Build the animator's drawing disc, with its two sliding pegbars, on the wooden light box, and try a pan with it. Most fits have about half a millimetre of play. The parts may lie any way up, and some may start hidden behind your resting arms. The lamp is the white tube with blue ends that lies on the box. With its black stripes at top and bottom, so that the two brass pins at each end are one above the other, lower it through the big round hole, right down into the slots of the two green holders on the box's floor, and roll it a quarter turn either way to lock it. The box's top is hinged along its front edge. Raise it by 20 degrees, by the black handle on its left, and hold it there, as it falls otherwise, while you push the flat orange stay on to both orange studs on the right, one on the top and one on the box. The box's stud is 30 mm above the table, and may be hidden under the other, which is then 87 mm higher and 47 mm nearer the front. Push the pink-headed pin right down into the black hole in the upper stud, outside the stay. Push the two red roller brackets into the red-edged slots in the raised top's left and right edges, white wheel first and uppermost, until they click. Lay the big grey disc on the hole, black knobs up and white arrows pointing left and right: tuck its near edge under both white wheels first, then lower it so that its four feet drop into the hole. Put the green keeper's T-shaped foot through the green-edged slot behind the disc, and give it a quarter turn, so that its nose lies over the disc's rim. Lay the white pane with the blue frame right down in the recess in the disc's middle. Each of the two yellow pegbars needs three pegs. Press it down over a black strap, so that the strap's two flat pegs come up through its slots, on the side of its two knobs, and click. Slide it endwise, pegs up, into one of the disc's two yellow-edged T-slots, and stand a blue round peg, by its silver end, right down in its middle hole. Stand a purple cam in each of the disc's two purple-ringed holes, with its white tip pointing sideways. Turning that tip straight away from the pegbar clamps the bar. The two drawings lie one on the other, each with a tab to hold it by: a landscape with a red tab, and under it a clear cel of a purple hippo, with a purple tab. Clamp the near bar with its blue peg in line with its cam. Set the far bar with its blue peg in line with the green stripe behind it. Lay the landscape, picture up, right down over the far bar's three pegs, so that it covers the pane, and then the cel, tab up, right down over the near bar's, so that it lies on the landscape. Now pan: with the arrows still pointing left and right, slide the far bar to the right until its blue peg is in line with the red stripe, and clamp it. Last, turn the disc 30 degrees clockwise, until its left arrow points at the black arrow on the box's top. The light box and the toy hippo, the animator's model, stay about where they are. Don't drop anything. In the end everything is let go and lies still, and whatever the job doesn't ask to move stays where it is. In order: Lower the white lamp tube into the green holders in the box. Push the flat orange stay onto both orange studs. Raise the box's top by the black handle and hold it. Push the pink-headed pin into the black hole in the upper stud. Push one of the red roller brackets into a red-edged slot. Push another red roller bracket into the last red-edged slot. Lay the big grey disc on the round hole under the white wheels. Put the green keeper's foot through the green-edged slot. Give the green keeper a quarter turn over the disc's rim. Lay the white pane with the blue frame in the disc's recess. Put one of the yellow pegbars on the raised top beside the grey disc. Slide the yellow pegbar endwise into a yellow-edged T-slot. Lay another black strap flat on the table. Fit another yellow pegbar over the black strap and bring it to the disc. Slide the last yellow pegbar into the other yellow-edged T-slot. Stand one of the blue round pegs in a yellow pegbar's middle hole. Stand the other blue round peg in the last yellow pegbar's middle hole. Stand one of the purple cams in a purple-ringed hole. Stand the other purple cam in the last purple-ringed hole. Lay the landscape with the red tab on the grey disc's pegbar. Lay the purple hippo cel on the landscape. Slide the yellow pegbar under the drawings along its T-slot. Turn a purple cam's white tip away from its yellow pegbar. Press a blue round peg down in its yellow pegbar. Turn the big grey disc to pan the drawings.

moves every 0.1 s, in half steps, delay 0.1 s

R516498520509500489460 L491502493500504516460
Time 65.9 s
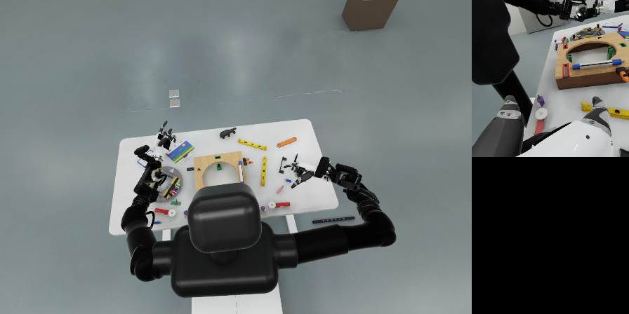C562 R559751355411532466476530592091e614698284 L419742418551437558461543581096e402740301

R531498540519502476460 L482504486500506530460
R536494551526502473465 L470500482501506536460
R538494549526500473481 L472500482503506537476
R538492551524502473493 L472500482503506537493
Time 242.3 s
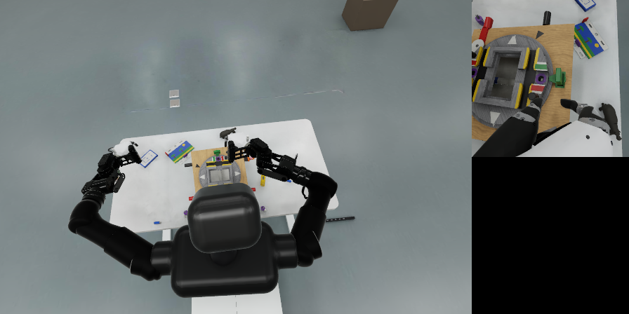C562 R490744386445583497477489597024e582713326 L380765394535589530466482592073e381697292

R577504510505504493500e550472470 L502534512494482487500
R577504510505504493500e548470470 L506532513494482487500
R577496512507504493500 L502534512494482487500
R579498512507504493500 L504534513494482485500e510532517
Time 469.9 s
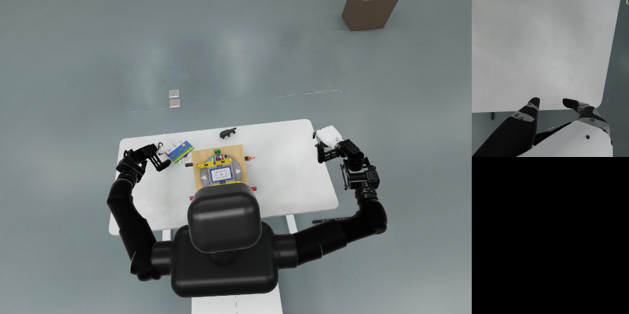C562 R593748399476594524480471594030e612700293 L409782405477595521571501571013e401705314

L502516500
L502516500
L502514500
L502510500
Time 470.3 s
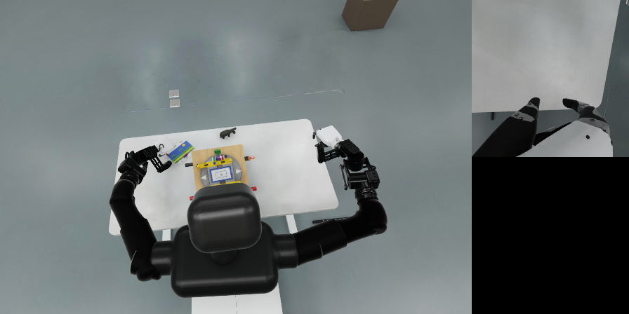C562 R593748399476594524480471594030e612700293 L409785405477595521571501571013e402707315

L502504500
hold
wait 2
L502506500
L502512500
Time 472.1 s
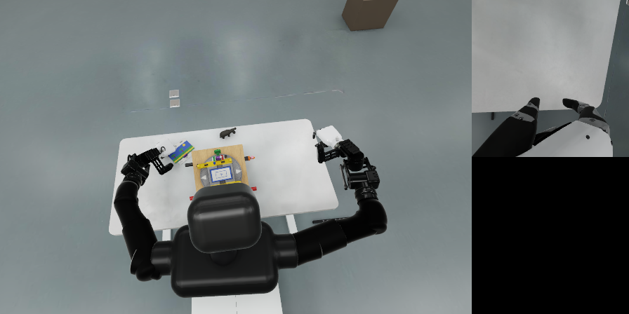C562 R593748399476594524480471594030e612700293 L409790404478595521571501571003e403711315

hold
L498484500
L500470500
L498460502
L498462502
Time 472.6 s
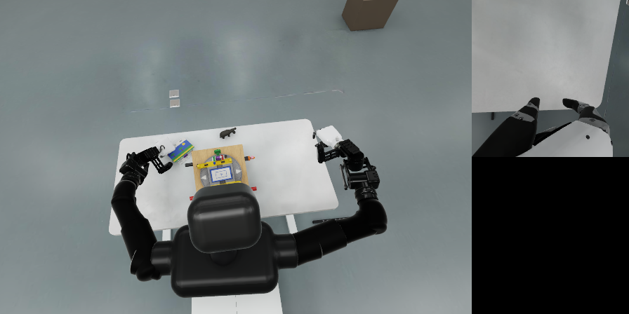C562 R593748399476594524480471594030e612700293 L409787404478595521571501571003e402709315

L498478502
L498492500
hold
hold
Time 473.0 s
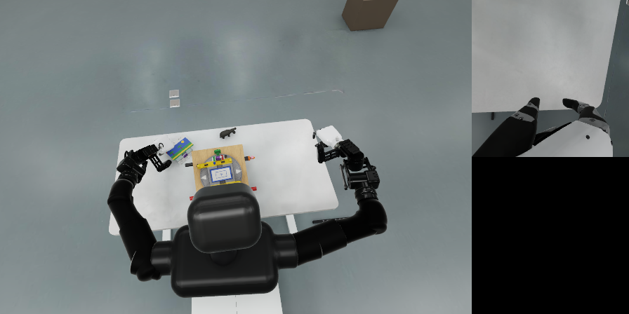C562 R593748399476594524480471594030e612700293 L409783405478595521571501571003e400705314

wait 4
L502470498
L504440499
L517412492506506501500
L529402480508510503500
L538400471508512503500
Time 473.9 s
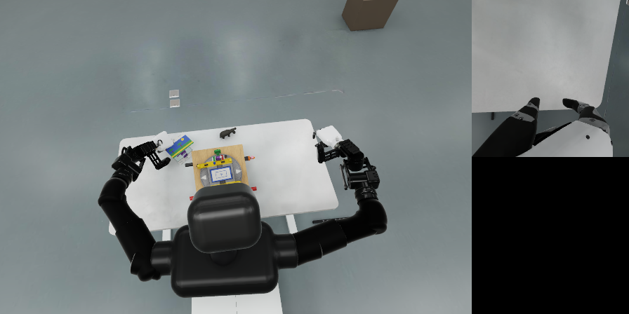C562 R593748399476594524480471594030e612700293 L412771402477595522573501569003e397696311

L542402469510514503500
L549410462510516503500
L553414461510516503500e470464452
L560420455512518504500e472474452
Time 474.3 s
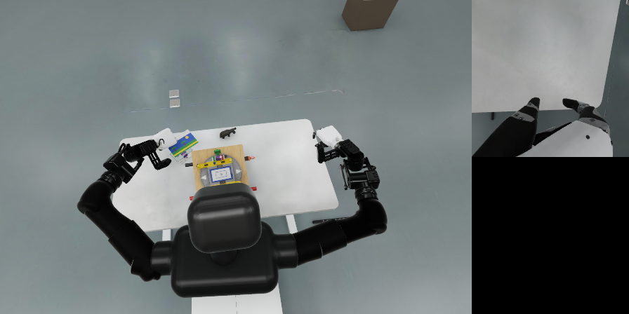C562 R593748399476594524480471594030e612700293 L421753395477593530580501561003e392684302

L565424452512520502500
L558442455512518504500
L553454463512516504500
L549464462510516503500
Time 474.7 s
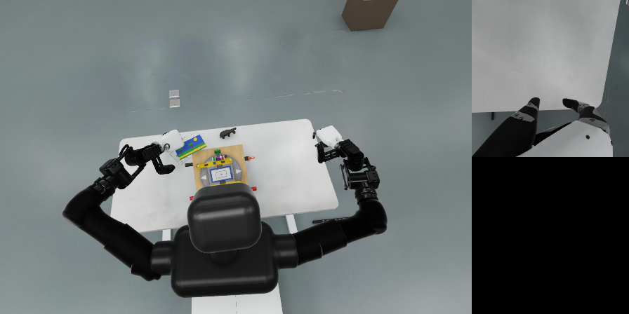C562 R593748399476594524480471594030e612700293 L433740385479589540587499549003e388679294

L552472460510516503500
L554480459510516503500
L556484459510518503500
L556494459510518503500
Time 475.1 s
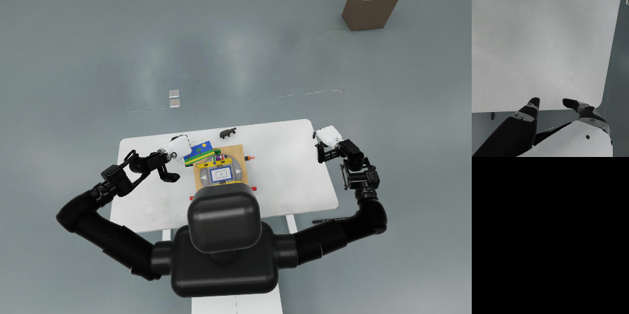C562 R593748399476594524480471594030e612700293 L444735376481586548592499539003e387677290

L556506457510516503500
L556512457508516503500
L552524460508516503500e499514510
L547534466508516503500e500516516
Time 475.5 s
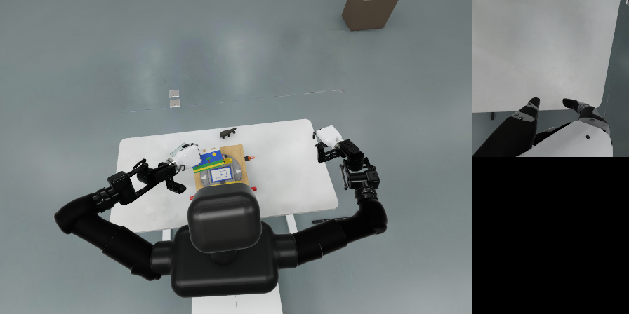C562 R593748399476594524480471594030e612700293 L455736368485582556596499527003e386677290

L536538468502512502500
L525536481502508502500
L517536490
L513534492500504500500
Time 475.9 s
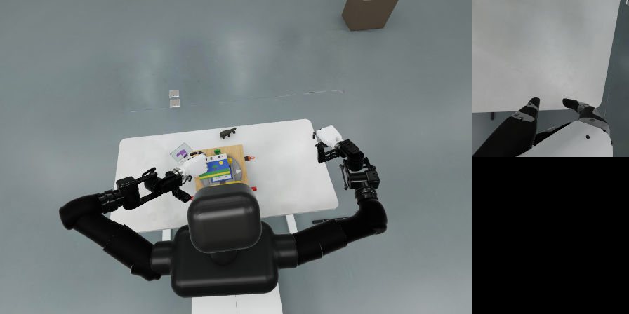C562 R593748399476594524480471594030e612700293 L461743363488579560598500521003e387679293

L511528493
L506522497
L504518501
L501516504e511492509
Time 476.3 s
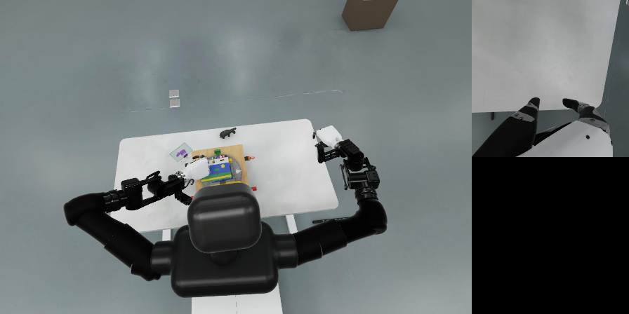C562 R593748399476594524480471594030e612700293 L462748362488579560598500519003e388681295

L501514506e513490510
L501512506
L503512506
L501508504
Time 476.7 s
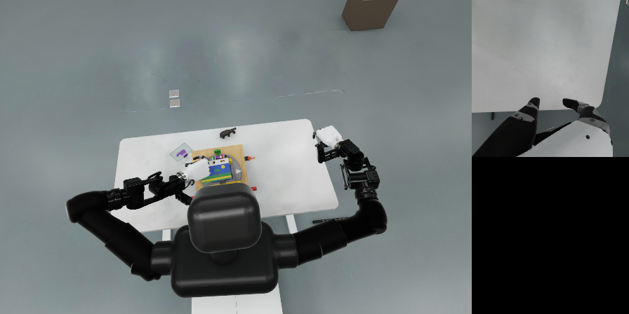C562 R593748399476594524480471594030e612700293 L462751363488579560598500519003e389680297

hold
hold
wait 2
L502500500500498502500
L502506502
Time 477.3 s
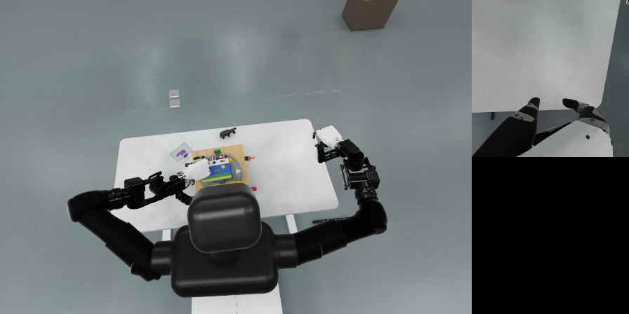C562 R593748399476594524480471594030e612700293 L462752364488579560598500519003e390681298

L504508502
L500512502
L498514504e513490508
L498514504e515488510
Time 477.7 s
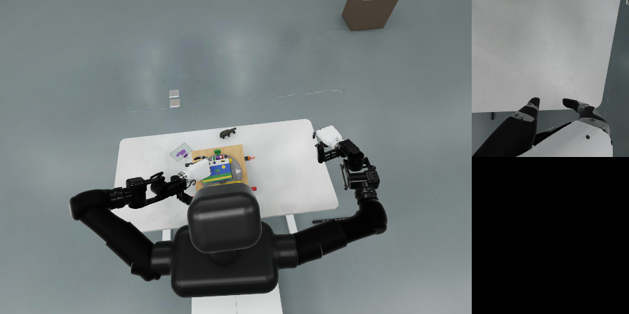C562 R593748399476594524480471594030e612700293 L463754364488579560598501520003e390681299

L499510506
L499510506
L499514504
L499514504
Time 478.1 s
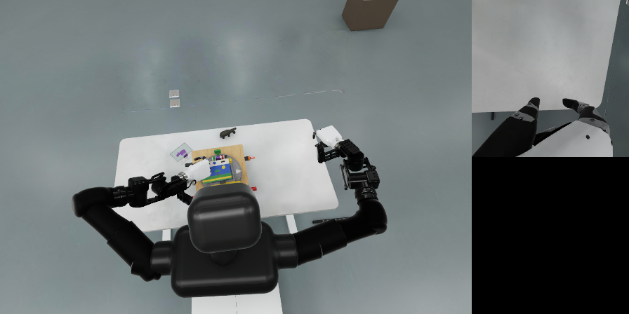C562 R593748399476594524480471594030e612700293 L462756365488579560598501520003e392680301

L499514504e515490510
L498512504e517488510
L499510506
L499506504
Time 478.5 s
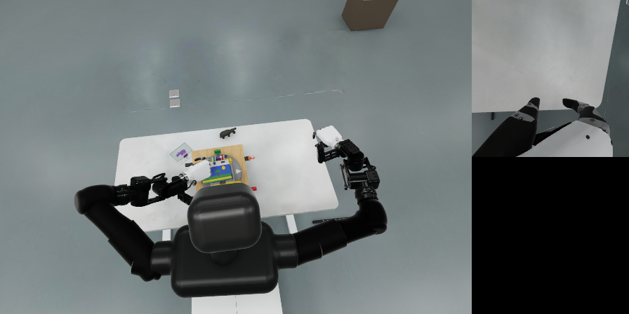C562 R593748399476594524480471594030e612700293 L462758366488579560598501520003e394679302

L498504500
L500500500
hold
hold
hold
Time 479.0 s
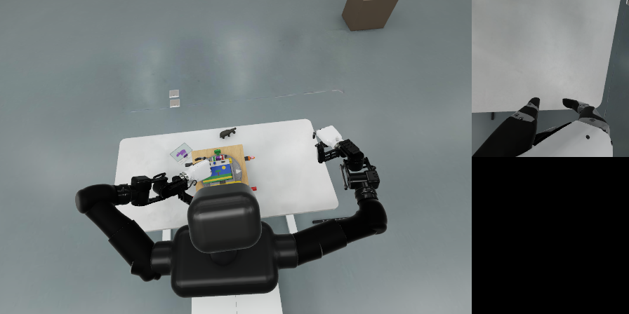C562 R593748399476594524480471594030e612700293 L463759366488579560598500520003e395679303

hold
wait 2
L500500500500500500524
L500500500500500500524
L500500500500500500514
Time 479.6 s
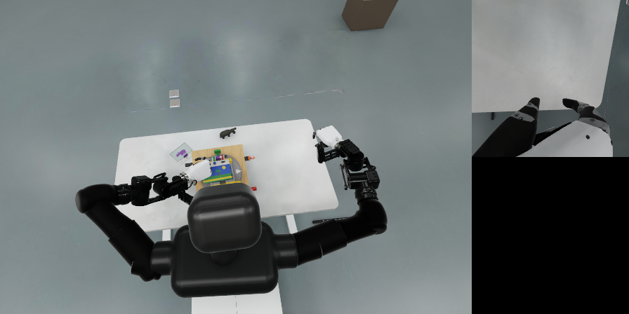C562 R593748399476594524480471594030e612700293 L463759366487579560598501520012e395679303

L500500500500500500505
hold
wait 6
L501482494
L500466488
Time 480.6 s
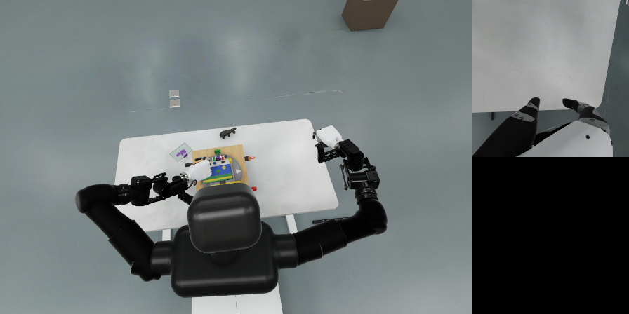C562 R593748399476594524480471594030e612700293 L463758366487579559598501520019e395679302

L494436497501498496532
L487418506499496496532
L469418540495488489516
L453428569490480485505
